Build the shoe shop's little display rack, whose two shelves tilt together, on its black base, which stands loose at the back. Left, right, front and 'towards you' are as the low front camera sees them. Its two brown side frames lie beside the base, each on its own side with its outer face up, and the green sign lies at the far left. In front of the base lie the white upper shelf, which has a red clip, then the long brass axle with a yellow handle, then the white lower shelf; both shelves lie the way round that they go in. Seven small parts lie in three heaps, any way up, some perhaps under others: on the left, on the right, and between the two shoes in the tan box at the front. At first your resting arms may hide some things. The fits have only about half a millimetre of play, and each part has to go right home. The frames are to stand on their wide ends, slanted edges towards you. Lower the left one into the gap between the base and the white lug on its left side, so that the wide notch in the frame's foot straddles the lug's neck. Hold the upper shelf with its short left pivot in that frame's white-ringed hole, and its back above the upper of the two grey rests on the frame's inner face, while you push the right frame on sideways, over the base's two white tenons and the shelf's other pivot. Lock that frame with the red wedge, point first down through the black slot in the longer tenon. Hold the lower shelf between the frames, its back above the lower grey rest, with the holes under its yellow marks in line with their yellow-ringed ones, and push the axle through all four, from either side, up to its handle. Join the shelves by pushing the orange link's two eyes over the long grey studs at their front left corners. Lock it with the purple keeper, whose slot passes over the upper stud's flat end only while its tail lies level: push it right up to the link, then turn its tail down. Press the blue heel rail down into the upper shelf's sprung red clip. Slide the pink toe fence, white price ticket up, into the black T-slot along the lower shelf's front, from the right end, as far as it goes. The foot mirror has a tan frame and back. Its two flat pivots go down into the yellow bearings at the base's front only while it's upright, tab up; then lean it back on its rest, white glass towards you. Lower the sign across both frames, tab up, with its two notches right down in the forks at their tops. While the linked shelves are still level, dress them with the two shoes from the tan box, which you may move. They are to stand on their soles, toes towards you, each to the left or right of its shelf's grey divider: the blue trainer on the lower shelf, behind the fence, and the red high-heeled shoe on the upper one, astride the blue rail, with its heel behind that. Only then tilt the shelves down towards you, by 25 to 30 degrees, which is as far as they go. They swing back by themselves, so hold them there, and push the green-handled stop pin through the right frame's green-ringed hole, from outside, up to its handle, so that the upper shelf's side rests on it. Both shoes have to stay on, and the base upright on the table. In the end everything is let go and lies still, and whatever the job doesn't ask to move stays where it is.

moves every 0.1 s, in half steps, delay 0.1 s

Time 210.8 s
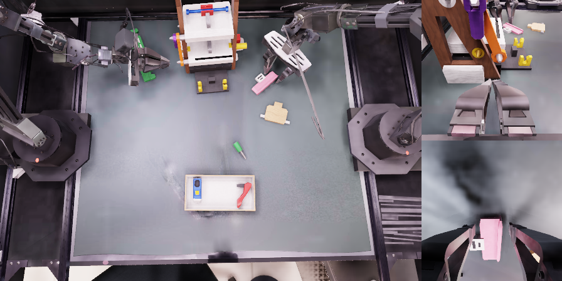C579 R545700340484596477433506574034 L467689347593536509490502599000

R500500500500500500474
R499498502500500500475
R499498502500500500475
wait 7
R498492499
R499482502
R499462502
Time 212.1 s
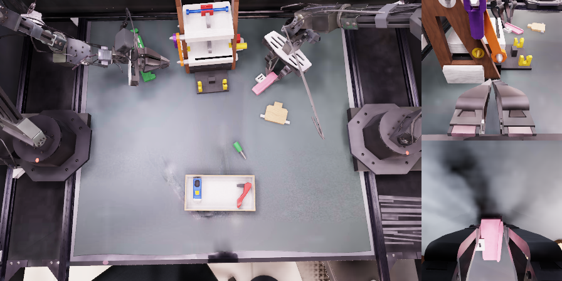C579 R545700339484596477433507574026 L467689347593536509490502599000

R496444505
R494452506
R494470506
R494494506
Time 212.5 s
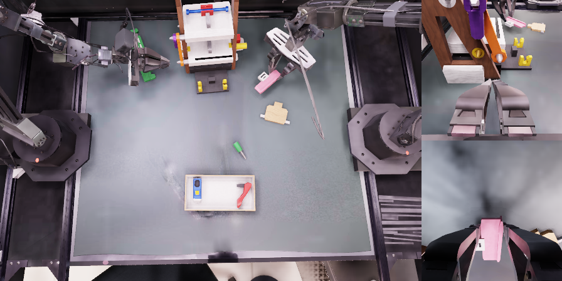C579 R546695339485596476432508573026 L467689347593536509490502599000

R494506506
R494512506
R497516503
R498518499
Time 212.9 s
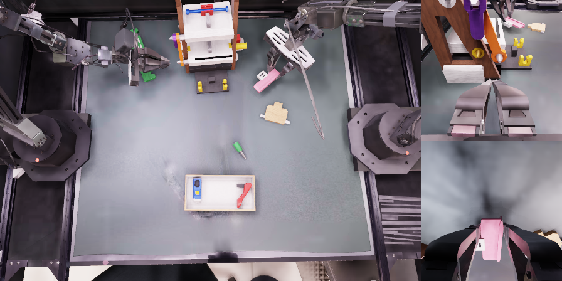C579 R545695340484596478432506574026 L467689347593536509490502599000

R501520498
R503522497
R501516496
R503514497
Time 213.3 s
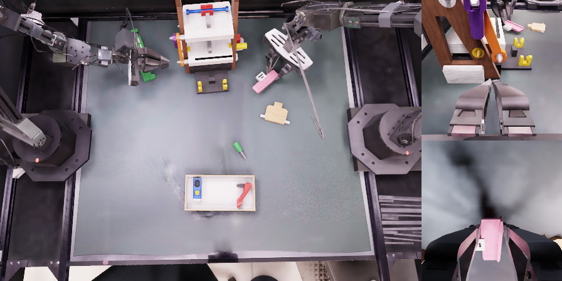C579 R545698340484596478432505574026 L467689347593536509490502599000

R501512496
R503508497
R503506497
R501504498
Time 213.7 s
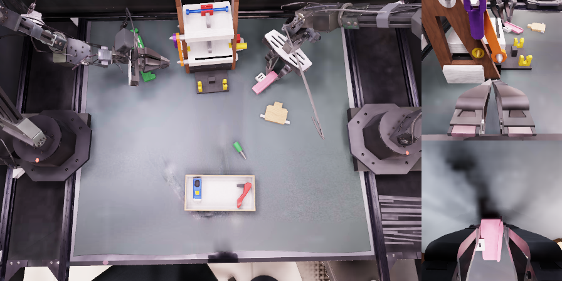C579 R545699340484596478433506574026 L467689347593536509490502599000

R503504497
R503504497
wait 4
R500500500500502500515
R500500500500502500515
